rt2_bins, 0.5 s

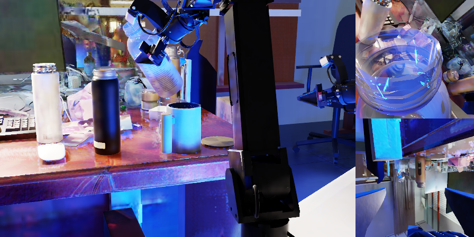R 238 -305 99, 97 -1 -24, 1 100 3, 88. L 478 70 231, 88 4 -48, 33 -77 54, 72. Camera -253 729 296, 67 -71 -23, -73 -69 0

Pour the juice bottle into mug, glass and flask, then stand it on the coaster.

0 128 128 128 128 128 128 0 80 52 113 182 108 78 166
